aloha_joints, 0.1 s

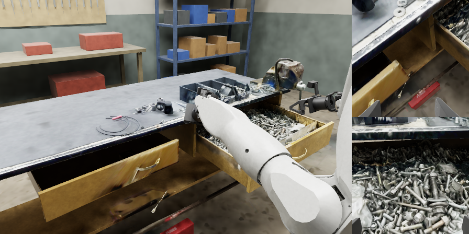R joints 31 -3 -3 125 -5 -25 -1, 443 -243 38, 93 -1 -37, -1 -100 -2, 89. L joints -10 35 -1 -112 5 38 30, 551 294 61, 72 -34 -61, -56 -80 -22, 48. Camera -175 888 479, 75 -52 -40, -57 -82 0
[-0.170, 0.617, -0.013, -1.961, 0.082, 0.664, 0.521, 0.53, 0.548, -0.047, -0.046, 2.178, -0.080, -0.445, -0.012, 0.99]

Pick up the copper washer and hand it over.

[-0.012, 0.758, -0.109, -1.862, 0.068, 0.693, 0.671, 0.45, 0.548, -0.047, -0.046, 2.178, -0.080, -0.445, -0.012, 0.99]
